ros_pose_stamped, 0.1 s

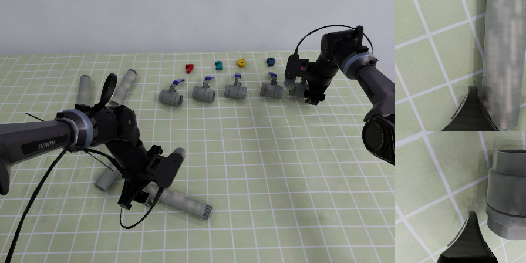R 583 -300 27, 34 -13 -93, 88 -32 36, 53. L 277 141 24, -10 -19 -98, -92 38 2, 50. Camera 32 38 551, 62 0 -78, -2 -100 -2
right_pose: {position: {x: 0.5834, y: -0.3005, z: 0.0273}, orientation: {x: 0.806, y: 0.563, z: 0.101, w: 0.154}}
right_gripper: {position: 0.0530}
left_pose: {position: {x: 0.2773, y: 0.1414, z: 0.0244}, orientation: {x: 0.552, y: -0.827, z: 0.052, w: 0.094}}
left_gripper: {position: 0.0499}

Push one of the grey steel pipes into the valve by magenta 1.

right_pose: {position: {x: 0.5872, y: -0.3007, z: 0.0238}, orientation: {x: 0.804, y: 0.563, z: 0.107, w: 0.159}}
right_gripper: {position: 0.0521}
left_pose: {position: {x: 0.2799, y: 0.1381, z: 0.0215}, orientation: {x: 0.548, y: -0.830, z: 0.058, w: 0.088}}
left_gripper: {position: 0.0503}
